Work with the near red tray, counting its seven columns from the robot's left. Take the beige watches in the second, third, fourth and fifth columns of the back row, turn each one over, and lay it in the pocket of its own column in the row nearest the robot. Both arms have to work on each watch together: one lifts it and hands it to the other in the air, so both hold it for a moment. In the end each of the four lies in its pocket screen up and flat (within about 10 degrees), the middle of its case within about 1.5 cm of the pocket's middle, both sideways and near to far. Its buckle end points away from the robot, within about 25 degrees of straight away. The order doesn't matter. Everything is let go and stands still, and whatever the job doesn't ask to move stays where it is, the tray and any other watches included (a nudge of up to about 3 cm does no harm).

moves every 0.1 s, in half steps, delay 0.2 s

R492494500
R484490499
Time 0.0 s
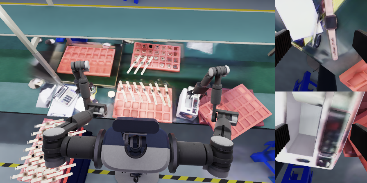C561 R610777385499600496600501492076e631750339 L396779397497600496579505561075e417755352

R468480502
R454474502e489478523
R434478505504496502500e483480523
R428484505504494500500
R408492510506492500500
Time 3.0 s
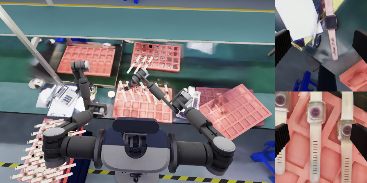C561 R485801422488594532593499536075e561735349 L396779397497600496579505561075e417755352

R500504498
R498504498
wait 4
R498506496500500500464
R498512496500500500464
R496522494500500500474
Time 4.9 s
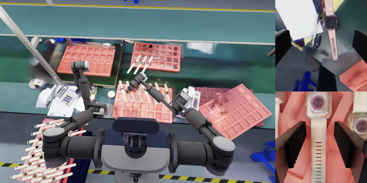C561 R484811421488594532594500534038e561738348 L396779397497600496579505561075e417755352

hold
R500502500500500500495
R500504500500500500495
R500504500500500500494
R500504500500500500494
R500502500500500500495
R500502500500500500494
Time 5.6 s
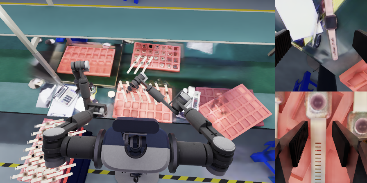C561 R484812421488594532594500534031e561738348 L396779397497600496579505561075e417755352

R500502500500500500494e508494506
R500500500500500500495e508494508
R502500502500500500494
R500502498500500500494
R500502498500500500494
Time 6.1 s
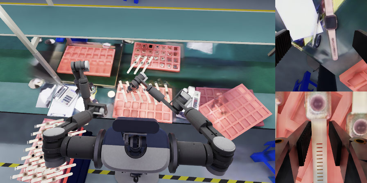C561 R484812421489594533594499534023e562737349 L396779397497600496579505561075e417755352

R500502498500500500494
R500502498500500500495
R500502500500502500495
R500502500498502500507
hold
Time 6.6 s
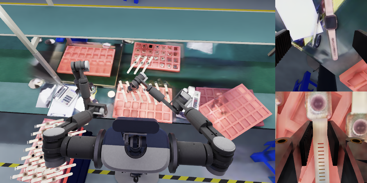C561 R484812421489594533594499534020e562737349 L396779397497600496579505561075e417755352

R498490500502500502500 L506496504502500498482
R498478504 L512492507502502494482
R495458516506500502500 L527484515503504486487
R491444526510500504500 L537476522507506482500
R488434535512500507500 L553466529511508475500
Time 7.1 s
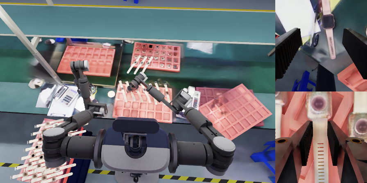C561 R483809421488593534594500534020e563736349 L398778398500600497580501560054e418754353

R488432539512500509500 L566460535513508469500
R496440532507500516500 L576452540514510463500
R503450524501502522500e553502517 L584448544516512459500e519460521
R519456513495502528500e575514514 L594444547518514455500e519464515
R528456503492502532500 L598444545518514451500
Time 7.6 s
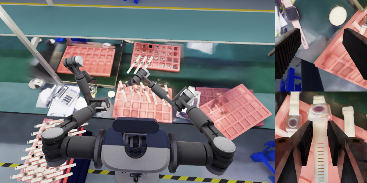C561 R480793428478589541594507534020e568734352 L415768407528596507581473552054e424745357

R538450500490504539500 L606444543518514449500
R540446492486504545500 L612444543519516447500
R546444490484504547500 L612450537519516447500e520498491
R547442488484504549500 L612456531517514447500e505522484
R549438484483504553500 L609466523518516449500
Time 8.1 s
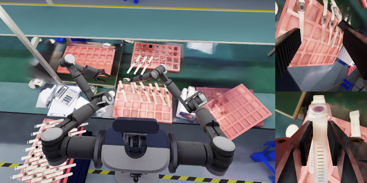C561 R486778427448579533585544530020e588743352 L443754419570570515564430532054e431738359

R551442481481504555500 L603478517516516453500
R551442481481504555500 L600486507514514455500
R549448482482504551500 L592496500512512459500e488562459
R545452480482504549500 L584506494510512463500
R541456478482504547500 L576510490509512470500
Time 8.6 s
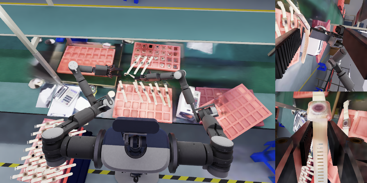C561 R495761422417551523555581520020e605756342 L470744425594532513531406512055e432746353

R537462480484504543500 L568506493507508474500e491538470
R533468482486504541500 L560506493505506478500e489532477
R525476485490502533500e476536455 L546510494503506488500
R521484487489502527500 L536506494502504494500
R512490491493502520500 L522502497e482518491
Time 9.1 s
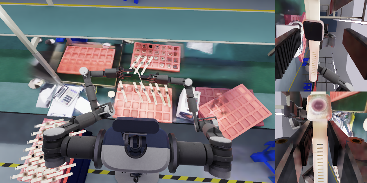C561 R506747416403512521513599505020e607770327 L491744424600502506502400501055e431757344

R508500494495500512500 L512502497e472522491
R502500498496500506500 L502510498
L500504498
hold
hold
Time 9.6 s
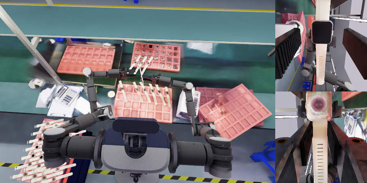C561 R508744414402500521500600501020e603774321 L495744423600500504500400500055e428760343

hold
L506500500
L514500497
L526500493e485518489
L536498490e481522485
L536508490
L536504496
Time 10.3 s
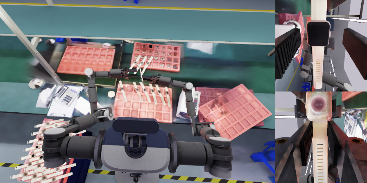C561 R508744414402500521500600501020e603774321 L499743423600499504499400500055e427761342

L528500499e482510497
L520498497e468514498
L506510498
L502504498
hold
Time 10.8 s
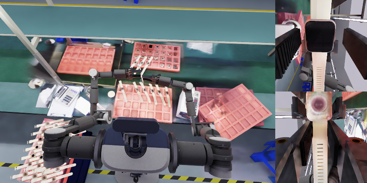C561 R508744414402500521500600501020e603774321 L506744422600500504500400500055e424764340

hold
L498502502500500498495
L496502502500500498495
L496502500500500500495e474508501
L498500500500500502490e476508501
L498508498500500502495
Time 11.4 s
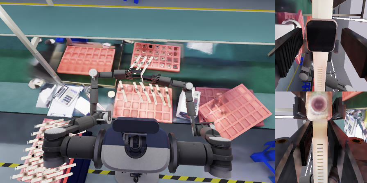C561 R508744414402500521500600501020e603774321 L506744422600499504499400500050e424764340

L500500500500500500490
L500500500500500500490
L500500500500500500495
L500500500500500500490
L500500500500500500495
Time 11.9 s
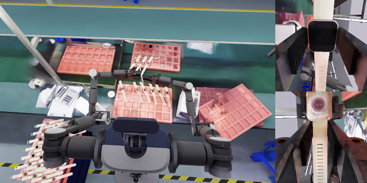C561 R508744414402500521500600501020e603774321 L506744422600500504500400500037e421765340

R500500500500500500520 L500500500500500500495
R500500500500500500520 L500500500500500500495
R500500500500500500515 L500500500500500500505
hold
hold
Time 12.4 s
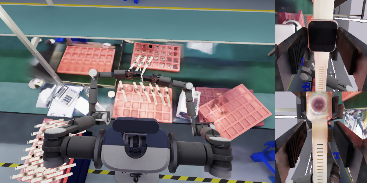C561 R508744414402500521500600501037e603774321 L506744422600500504500400500036e421765340

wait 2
R508500498
R516500495
R522506495502498494500 L496506500500500510500e456502510
R530514495501496488500 L494512498499502520500e437500521
R522526499503494474500 L481534487502504534500
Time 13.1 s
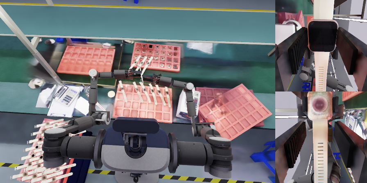C561 R510745414402500521500600501038e604773321 L506744422600501504501400500036e419765341

R510536502506494462500 L475540479502506544500
R496544504510490451500 L466548462501506554500e438478533
R484552507509486443500 L460554450501506560500e438472537
R479556511511484435500 L453568436503510568500
R475562513513484429500 L450572426502510574500
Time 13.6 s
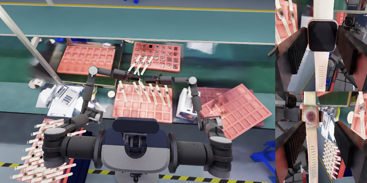C561 R512755414406532515533594506038e612764331 L500755415592538500538408502036e406762348

R473566515514484427500 L452574418502510574500
R471564515514482427500e416404580 L450576414502510574500
R468568510513482429500e393410565 L454576412501510568500
R460566506511482433500 L458576412501512564500
R464566506509484441500 L464574416501510554500
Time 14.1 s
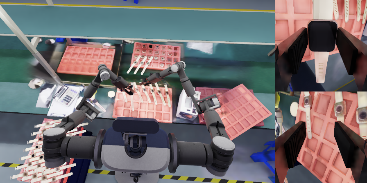C561 R508777417445583510583552522038e602741352 L486776394546589493589454498036e402753357

R468562506509486447500 L470572421500508546500
R476560501506488460500 L475566433500506534500
R478552497505490470500 L483560443499504524500
R486544499501496484500 L490550462499502512500
R490536496500498494500 L497540476
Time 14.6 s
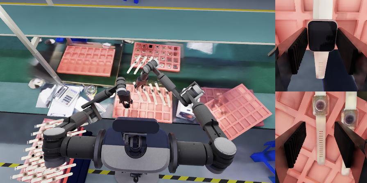C561 R502795418489599512594506535038e575726358 L476795375504600492600495492036e411753356

R498526498 L497528486
R500516498 L498518494e507520482
R500508498 L500508500e511514485
L504504496
hold
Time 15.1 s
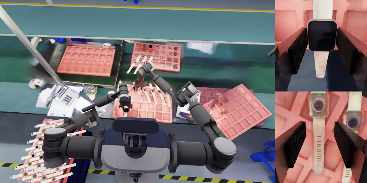C561 R501802419495599513593500536038e569725357 L475803370500600492600499491036e411758352

hold
R500506500 L498504500
R500510500 L496510500
R500520500 L494522498
R500528500 L494530498
R500532498 L494534498e501524476
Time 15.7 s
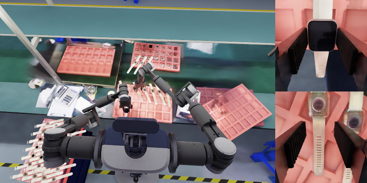C561 R501804419494599513593500536038e569725357 L475804370501600492600499491036e411760351

R498530498 L496534498e507526472
R500524498 L502528494
R500518498 L500520496
R500512500 L498512498
R500506500 L498506498
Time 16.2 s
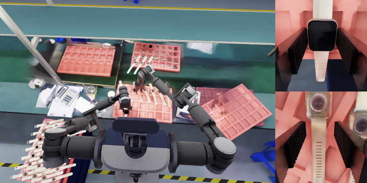C561 R500810419494599513593500536038e568728355 L474812370500600492600499491036e410764347

Le510508490
Le512508489
hold
hold
hold
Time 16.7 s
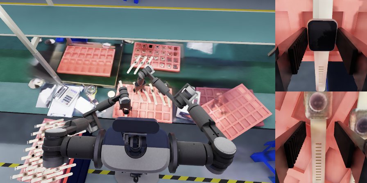C561 R501812419495599513593500536038e568728355 L475813370501600492600499491036e411765345

R500502498500498500495 L500500502500500500521
R500502500500498500495 L500500500500500500521
R500502500500500500494 L500500500500500500516
R498502500500500500494
R500502500500500500495
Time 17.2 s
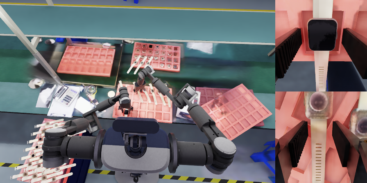C561 R500812419495599513593500537033e568728355 L475813370500600492600499491054e411766345

R500502500500500500494 Le510506492
R500502500500500500494 Le510506492
R500500500500500500494
R498500500500500500494
R500502498500500500494
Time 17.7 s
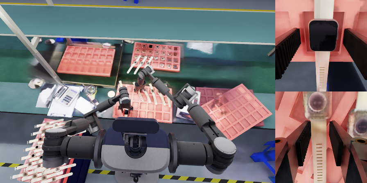C561 R501812419495599513593499537025e567728355 L474813370500600492600499491055e412766344

R500502498500500500494
R500502500500500500495
R498502500500500500495
R498502498500500500507
hold
